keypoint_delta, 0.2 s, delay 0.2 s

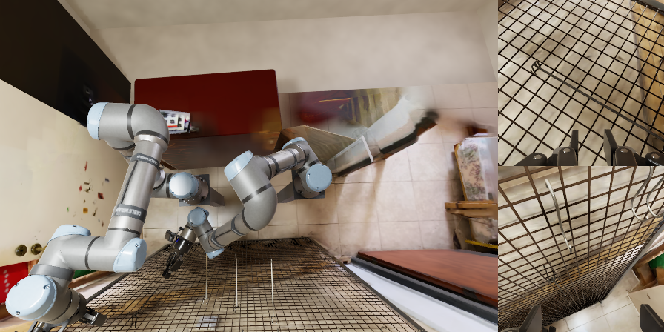R -481 806 -283, -17 89 -42, -94 -1 34, 88. L -365 1171 -253, -44 -16 -88, -53 84 12, 27. Camera 2401, 0 98 20, 100 0 0

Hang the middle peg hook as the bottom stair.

R500500500500500500500500500 L452501497521484489540516485
